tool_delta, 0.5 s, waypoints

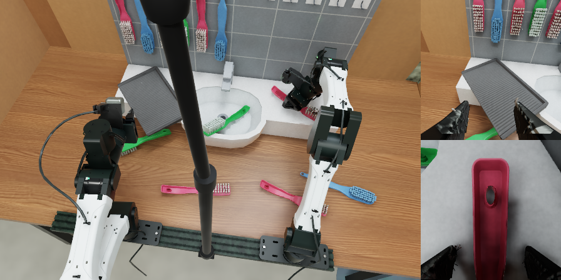R 279 866 682, -38 88 28, 61 2 79, 57. L -246 696 504, 3 25 97, 100 -1 -3, 45. Camera 981, 0 86 51, 100 0 0

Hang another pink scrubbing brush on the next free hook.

R501501501500501501484 L500500500500500500501
